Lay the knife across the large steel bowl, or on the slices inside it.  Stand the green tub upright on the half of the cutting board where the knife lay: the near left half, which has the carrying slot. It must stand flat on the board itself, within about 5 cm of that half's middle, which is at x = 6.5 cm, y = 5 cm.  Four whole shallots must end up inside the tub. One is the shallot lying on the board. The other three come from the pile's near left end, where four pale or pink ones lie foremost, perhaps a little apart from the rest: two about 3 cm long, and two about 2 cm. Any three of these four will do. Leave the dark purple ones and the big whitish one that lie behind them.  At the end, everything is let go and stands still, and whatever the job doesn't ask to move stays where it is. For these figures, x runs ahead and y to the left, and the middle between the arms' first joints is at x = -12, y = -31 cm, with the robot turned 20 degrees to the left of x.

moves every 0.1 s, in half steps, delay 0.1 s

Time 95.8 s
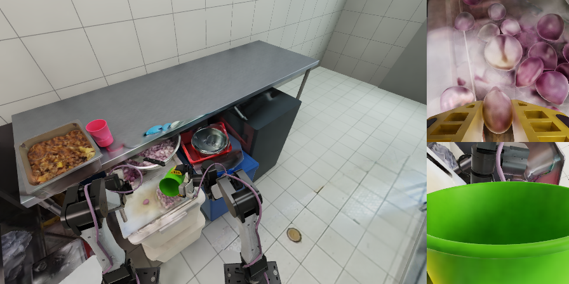C546 R453685366400509501492410544090 L382716384469561573592502538021

L501502497500500500495
L503494490500500500506
L507488483
L516470459
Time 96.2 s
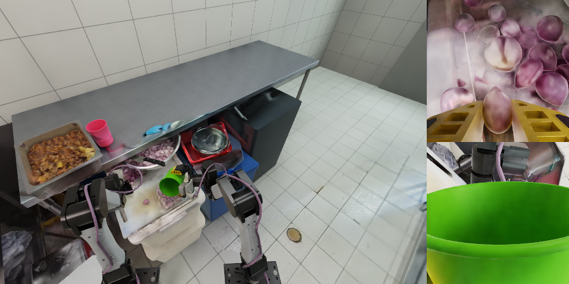C546 R453685366400509501492410544090 L382716384468560573592501538021

L524452441500502500500
L532446426500506500500
L534456421499508498500
L535478416495510498500
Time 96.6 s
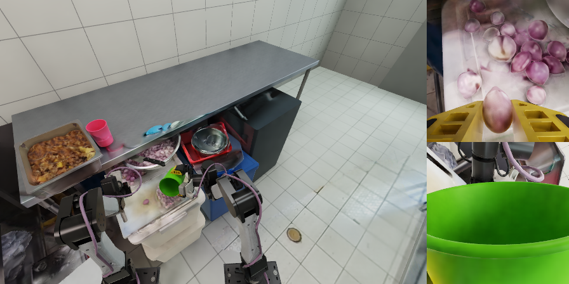C546 R453685366400509501492410544090 L385708376468558575592501538021

L546486417490516497500
L551484419490518497500
L556480422491522499500
L578470425489526498500
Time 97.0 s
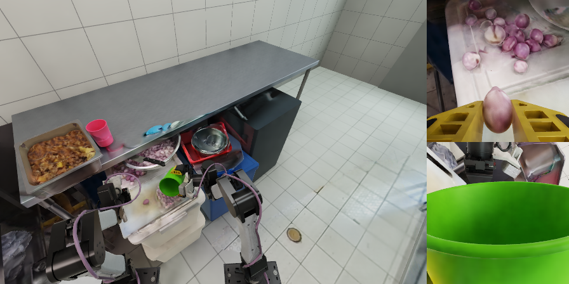C546 R453685366400509501492410544090 L391701365472557577594501534021

L600464428484532497500
L618456430482536496500
L625460428477538495500
L621462427473536494500
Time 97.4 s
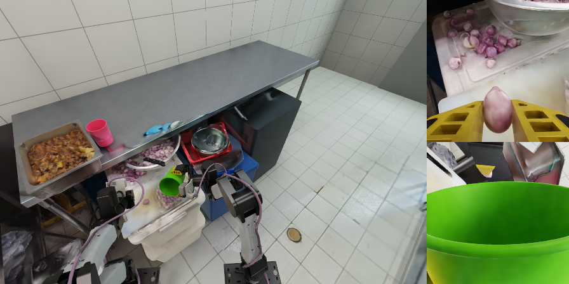C546 R453685367400509501492410543090 L406689357483554582598502519021

L615456429473532496500
L608454427474528498500
L601456425474524498500
L585474439477516500500
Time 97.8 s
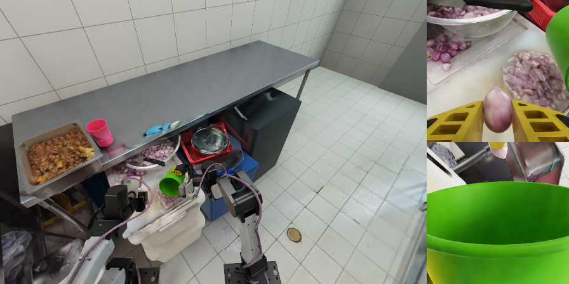C546 R453685367400509501492410543090 L428676350503558582600502495021

L571488455480506503500
L559500467482500504500
L551510495489494504500
L545518521492488503500
